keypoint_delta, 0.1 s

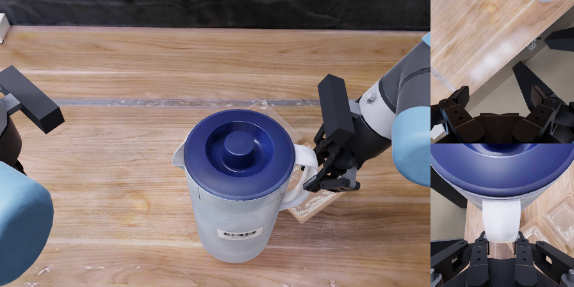R 152 629 399, -42 91 1, 1 0 100, 28. L -253 545 307, -1 100 0, 73 1 -69, 85. Camera 862, 0 81 59, 100 0 0

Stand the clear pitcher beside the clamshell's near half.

R500509500500499529500499474 L500500500
